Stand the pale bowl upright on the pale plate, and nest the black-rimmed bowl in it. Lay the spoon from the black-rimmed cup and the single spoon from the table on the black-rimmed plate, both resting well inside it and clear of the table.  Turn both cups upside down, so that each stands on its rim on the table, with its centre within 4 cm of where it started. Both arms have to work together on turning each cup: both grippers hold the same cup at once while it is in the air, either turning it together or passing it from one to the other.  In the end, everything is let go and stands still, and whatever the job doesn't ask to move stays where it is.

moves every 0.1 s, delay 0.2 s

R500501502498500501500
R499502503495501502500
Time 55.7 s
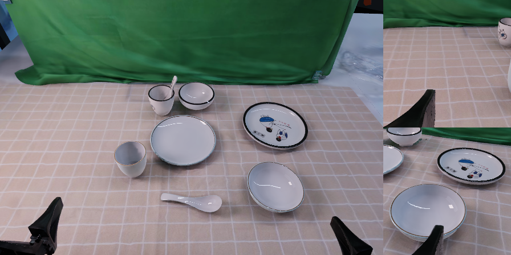C548 R574597289487532594599494516099 L437593292507525597600497494099

R498504507490502505460
R498503511486503507460
R498501515484504509460
R498500518482505510475
R498502519480506511488
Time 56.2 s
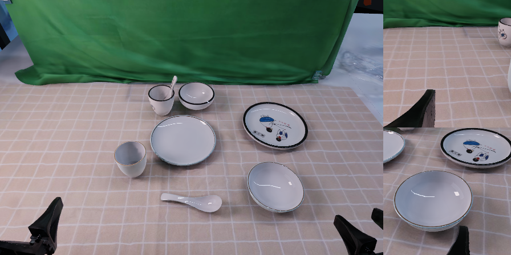C548 R573600290486547587599502515053 L437593292507525597600497494099

R498503519480506512500
R498504518479505512500
R497506517479504511500
R496506517478503511500
R496507517478504511500
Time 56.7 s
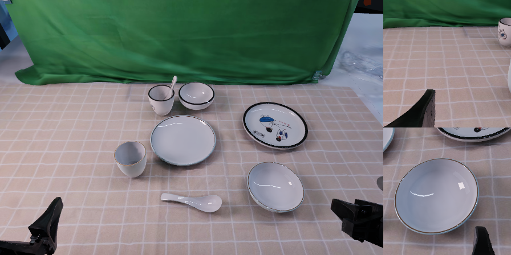C548 R572602296484567573598519504041 L437593292507525597600497494099

R496507516477505511500
R496507515477506511500
R498505511484504508500
R499505509486503507500
R500506508487502506500
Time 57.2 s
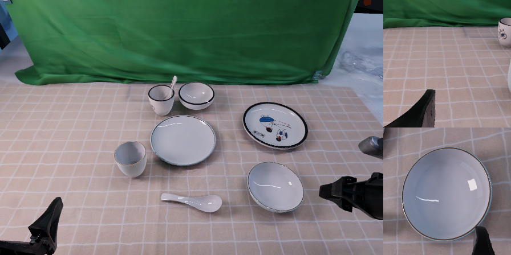C548 R570605302476583551594533491041 L437593292507525597600497494099

R499504509487503506500
R499503507490503505500
R499503507490503505500
R500503507489502505500
R500503508489502505500
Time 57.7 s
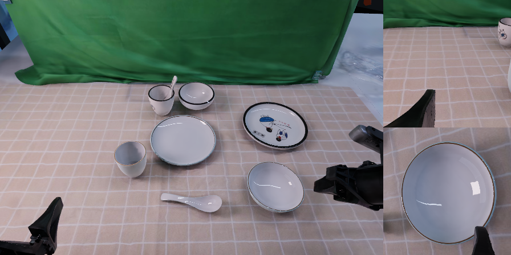C548 R570607305471588536591538482041 L437593292507525597600497494099

R500503506491502504500
R500503504493502503500
R501502503495501501500
R501501502
R502500501
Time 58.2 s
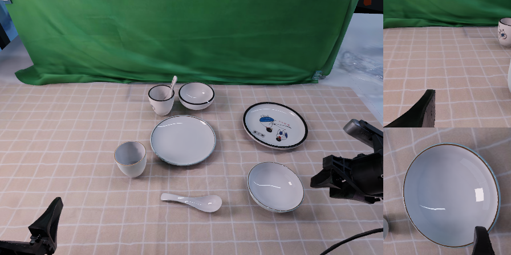C548 R569608308467590528588540475041 L437593292507525597600497494099

hold
hold
R501501501
R501501502
hold
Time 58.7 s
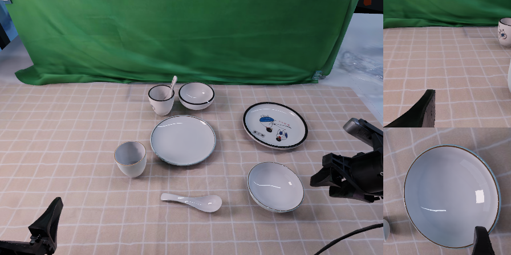C548 R569608308467590527588540475041 L437593292507525597600497494099

hold
hold
hold
hold
hold
hold
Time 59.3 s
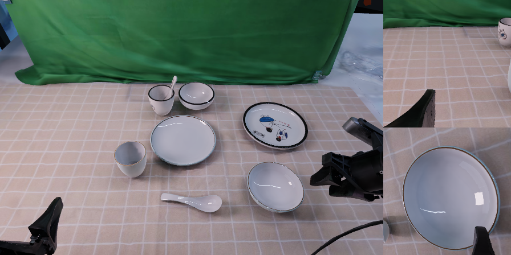C548 R569608308467591527588540474041 L437593292507525597600497494099

R499504500
R498508501
R496517503
R494525504
R490530506
R488530507
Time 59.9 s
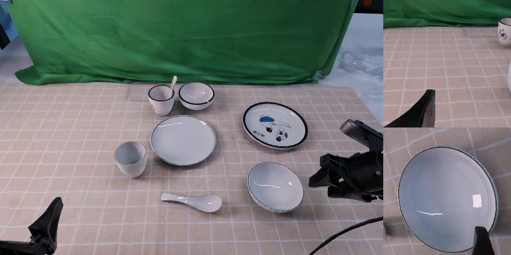C548 R569612309468591525589539474041 L437593292507525597600497494099

R490526507
R491523505
R493517503
R495513502
R497508501501500500460
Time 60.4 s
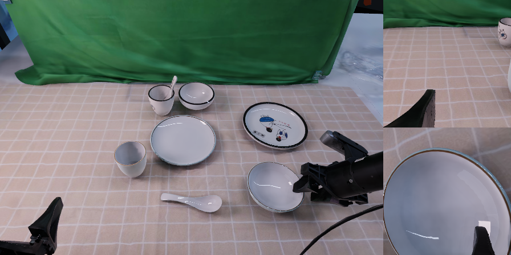C548 R565622311467591525588539474041 L437593292507525597600497494099

R498505499501500500460
R499503498501500500474
R499503497500500500494
R499501499
hold
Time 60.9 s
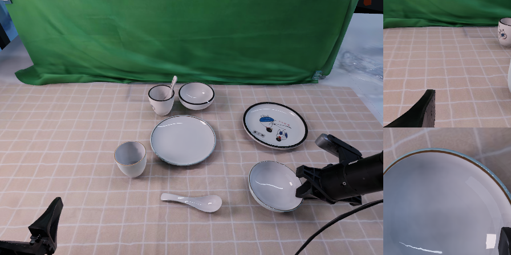C548 R565624312467591525589539475004 L437593292507525597600497494099

hold
R499495500
R499490500
R499480500
R499470501
R499467502
R499469502
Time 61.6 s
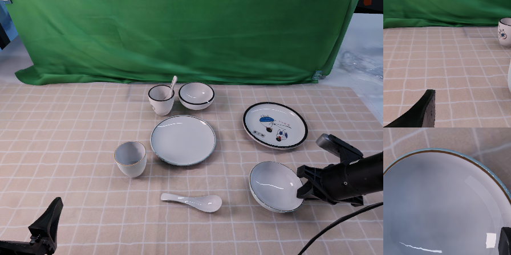C548 R565621311468591524589538474004 L437593292507525597600497494099

R499478502
R499486501
R499491502
R499492502
R499492503503501500498
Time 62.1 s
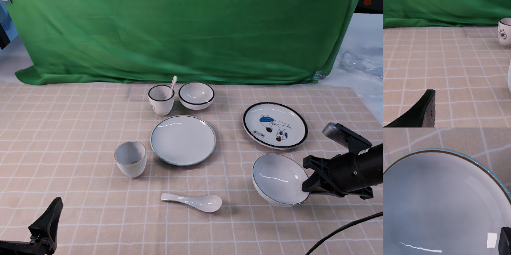C548 R565615311467592523589538473004 L437593292507525597600497494099

R499492503503501500498
R499493503503500500498
R499493503503500501498
R499493503503500501498
R499493503503500500498
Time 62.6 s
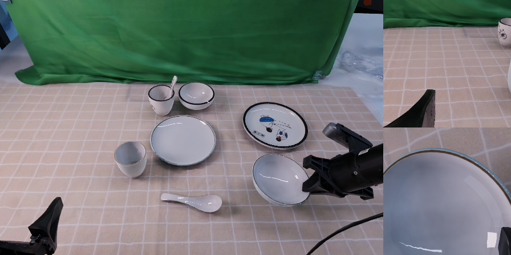C548 R565615311468592523588538473004 L437593292507525597600497494099

R499493503503500500498
R499493503503500501498
R499493503503500501498
R499493503503500501498
R498493503503500501498
R498493503
R498493503
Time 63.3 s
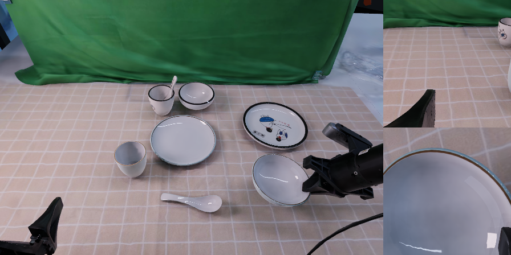C548 R565615311468592523589538474004 L437593292507525597600497494099

R498493503
R498493503
R499494502
R499495502
R499497501
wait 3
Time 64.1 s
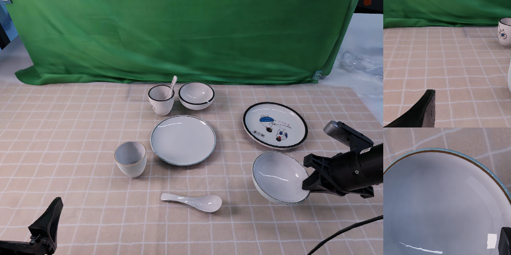C548 R564614311467591525588539474004 L437593292507525597600497494099

R494498505
R488498510
R478498518500501499498
R471499524
R473502524
R472502525500501497498
R471502526500501497498
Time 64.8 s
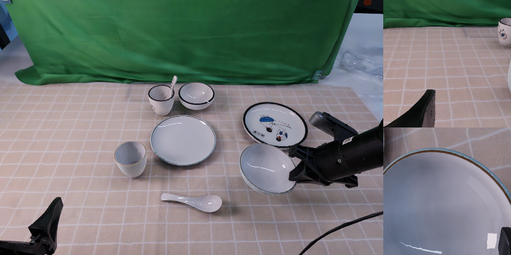C548 R555612317467591525588540475004 L437593292507525597600497494099

R468501528500501497498
R477502522
R477502523
R473502525501501497498
R468501529501500497498
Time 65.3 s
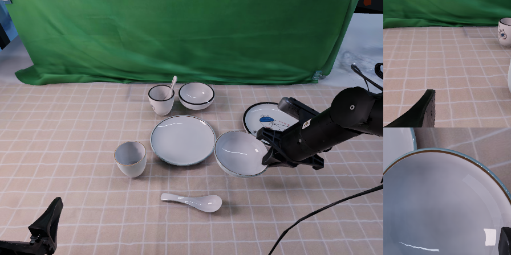C548 R544611325468592525589538474004 L437593292507525597600497494099

R476502521
R476502520
R473501522500500497498
R468501526500501497498
R476501521
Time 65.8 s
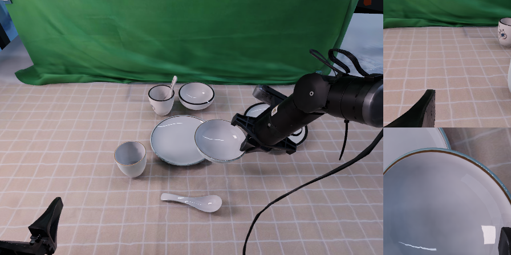C548 R533611335470592525590536474004 L437593292507525597600497494099

R476502521
R474503523
R470502525500500497498
R471508523
R477513519
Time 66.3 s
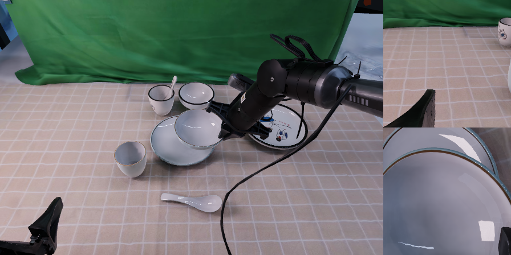C548 R521610344472593525590535473004 L437593292507525597600497494099

R484514514
R492516509
R497516506
R499515505
R499514506
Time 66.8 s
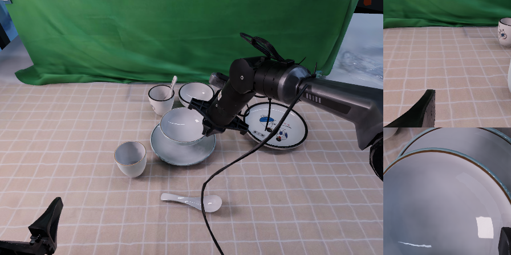C548 R513615349474594523590532472004 L437593292507525597600497494099

R499513505
R500514503
R500514503
R500514502
R499513502
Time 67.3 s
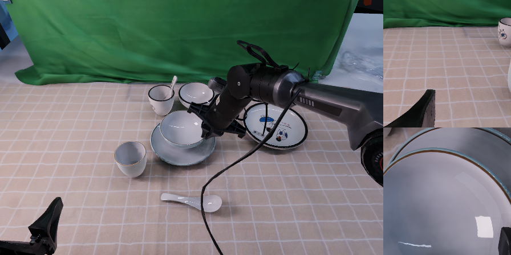C548 R513619350474594524590533472004 L437593292507525597600497494099

R499510502
R499507502
R500505502
R500505502
R500504502
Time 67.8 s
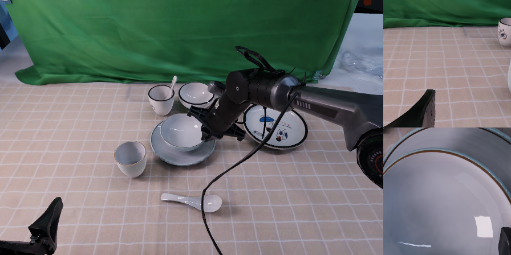C548 R513621350474593524590533472004 L437593292507525597600497494099

R500504501
R500504501
R500503501
R500503501
R500503501
R500503501
R500503501
R500503501
R501502501
R501502501
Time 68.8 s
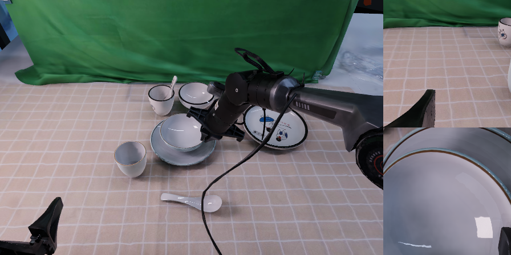C548 R513622350474593525590533473004 L437593292507525597600497494099

hold
hold
R501501500500500499514
R501501500500500499514
R501501500500500499510
R501502499
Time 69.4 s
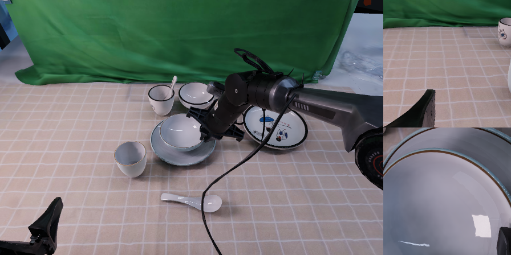C548 R513622351474593526590533473011 L437593292507525597600497494099

R501502498
R501502498
R502497497
R504492496
R506480495
R508470495499500499500
R512466505503497499500
R514468516507495498500
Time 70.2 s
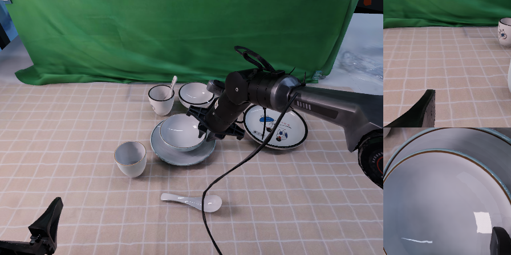C548 R513618350474593526591533474016 L437593292507525597600497494099

R517477529511492497524
R520485537513491496524
R518491534511492497513
R517497537512491497500
R516500539512491497500
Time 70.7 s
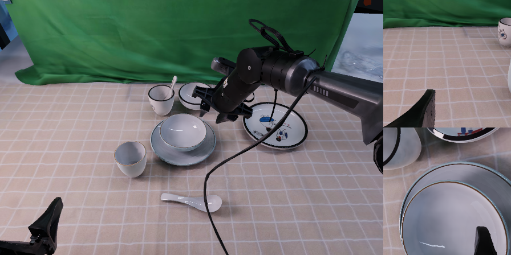C548 R517608361472589537593534489040 L437593292507525597600497494099

R514501537511491497500
R514499538511492498500
R513499536511492498500
R513498533511492499500
R510499525508494499500
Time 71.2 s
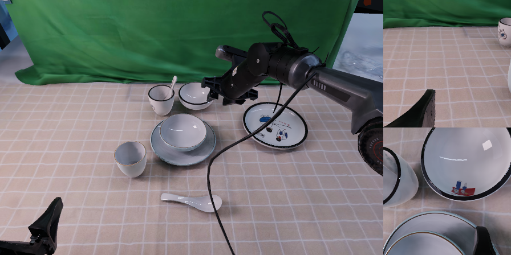C548 R522607376470582548595531508040 L437593292507525597600497494099

R508500520506496499500
R507500518505497500500
R507500516504497500500
R508501515503497500500
R507501513503498500500
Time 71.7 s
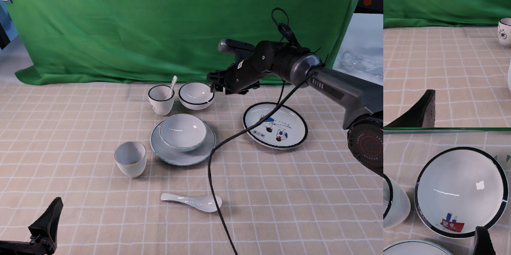C548 R524607384467577554594528519040 L437593292507525597600497494099

R506501511
R505501508501499500500
R506501508501499501500
R506501508501499500500
R506502507501499501500
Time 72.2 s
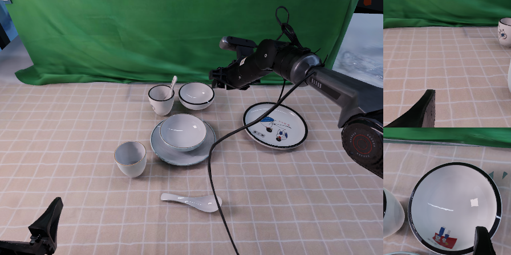C548 R525606388466575556594526523040 L437593292507525597600497494099

R505502505
R504502503
R504502502
R504502502
R504502502
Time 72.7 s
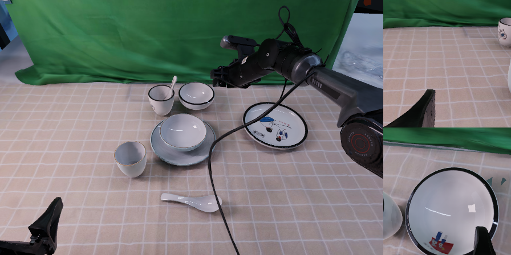C548 R525606389464574557593526525040 L437593292507525597600497494099

R504502502
R504502502
R504502502
R504502501
R502502500
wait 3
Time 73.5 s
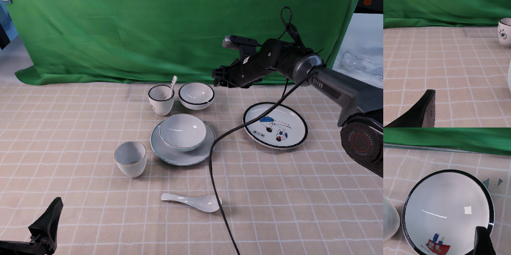C548 R526606390464574557593527524040 L437593292507525597600497494099

R498504501
R497506503
R493513508
R490519511
R488524512
R487527511
R488524509
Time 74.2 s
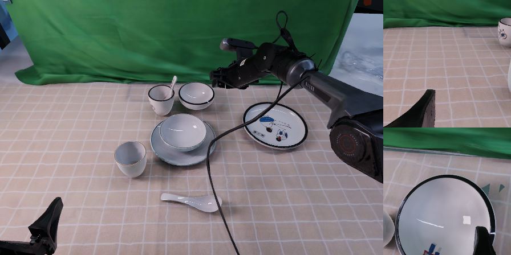C548 R525612394464574557593527524040 L437593292507525597600497494099

R488520507
R490513504
R491509502
R494505499500500499460
R495502498500500499460
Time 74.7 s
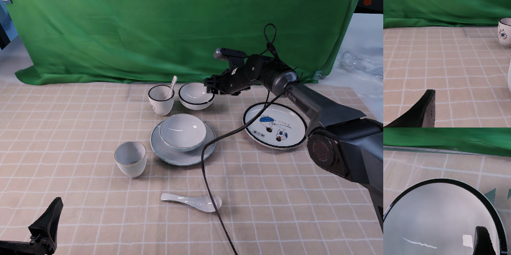C548 R522620398464574557593528523040 L437593292507525597600497494099

R496501498500499499475
R498501498500500499494
R498501498500500499493
R498501498500500499493
R498496498
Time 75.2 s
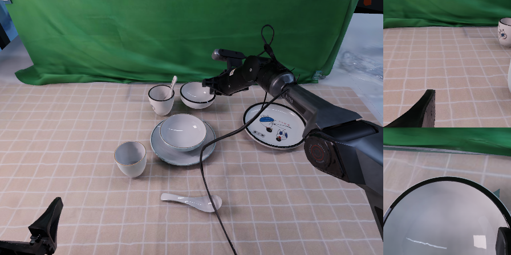C548 R522620398464574557593528523008 L437593292507525597600497494099

R498492498
R498481497
R498471497
R498466498
R497463500
R497471500
R497480500
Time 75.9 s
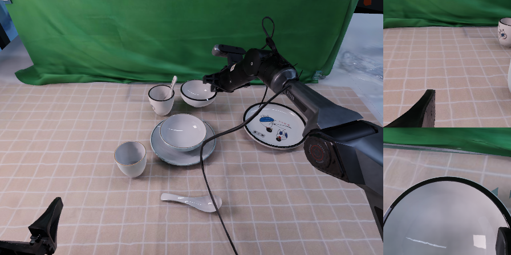C548 R522615397465576555594526524008 L437593292507525597600497494099

R497487500
R497487500
R497487501
R497487501
R497487501
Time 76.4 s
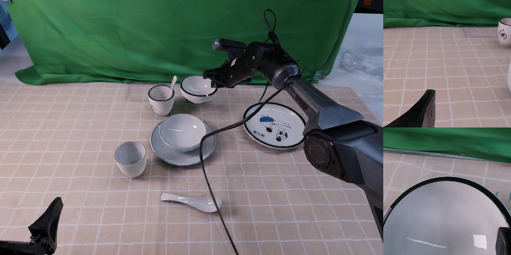C548 R522613397465576555594526524008 L437593292507525597600497494099

R497487501
R496487501
R496487501
R497489501
R497491500
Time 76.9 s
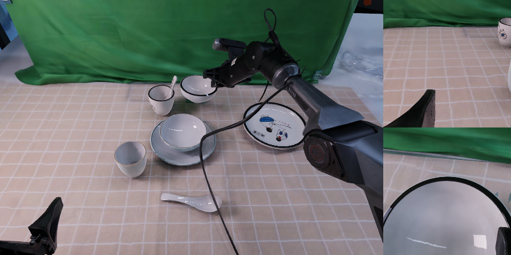C548 R522612398465575556594526523008 L437593292507525597600497494099

R497491500
R497491500
R497491500
R497491500
R497491500
R498492500
R498492500
R499493500
R499493501
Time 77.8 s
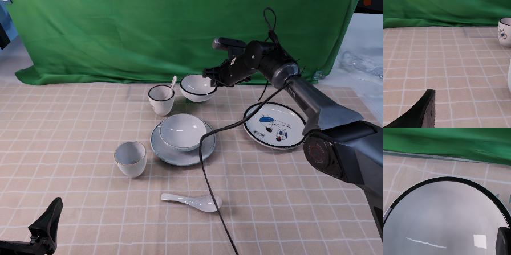C548 R521612397465575556594526523008 L437593292507525597600497494099

R499494501
R499494501
R499495501
R500495501
R500496500
R499496500
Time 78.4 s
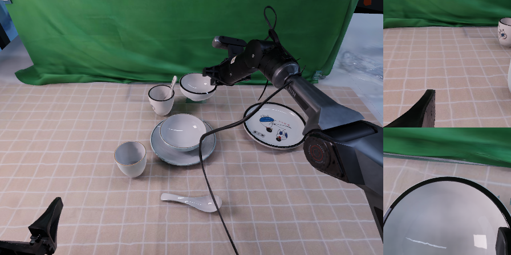C548 R521611398465575556594526523008 L437593292507525597600497494099

R503492496501499500493
R507488492501498500493
R513479480501494500493
R515470471502491500493
R513469465502488500493
R508471463502486500493
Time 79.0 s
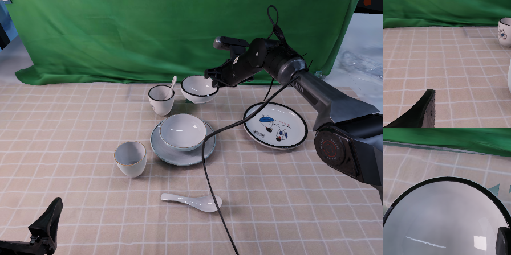C548 R523607391463577552592525528008 L437593292507525597600497494099

R504477466502486500493
R494486465501485500493
R487493463500484499493
R485497465499485499493
R477503468499485499493
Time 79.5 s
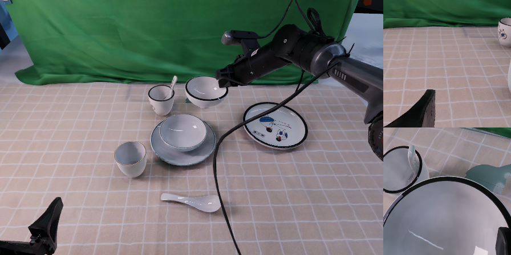C548 R524598378455576547586524545008 L437593292507525597600497494099

R468509470498485500493
R467511474498486500493
R467519480498488500493
R471524486498491500493
R477526490498494500493
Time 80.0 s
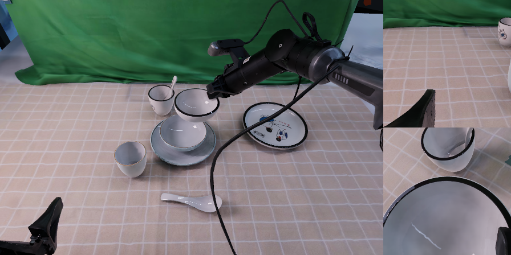C548 R513599367447576537575522562008 L437593292507525597600497494099

R486529495498497501493
R492528498
R495526499
R497523499
R498517499
